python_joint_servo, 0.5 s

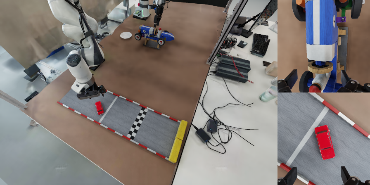R joints -40 6 -5 -137 3 142 3, 350 -870 126, -1 3 -100, -76 -64 -1, 88. L joints 4 23 -57 -121 16 146 115, 390 27 201, 2 -28 -96, -9 95 -28, 87. Camera 846 -1128 869, -28 48 -83, 87 49 -2
right.servo_j([-0.706, 0.112, -0.086, -2.395, 0.047, 2.477, 0.049])
right.gripper.move(0.088)
left.servo_j([0.077, 0.406, -0.991, -2.104, 0.285, 2.557, 2.011])
left.gripper.move(0.087)

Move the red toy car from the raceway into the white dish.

right.servo_j([-0.722, 0.251, -0.092, -2.321, 0.050, 2.571, 0.014])
left.servo_j([0.079, 0.407, -0.992, -2.104, 0.283, 2.556, 2.012])
left.gripper.move(0.088)
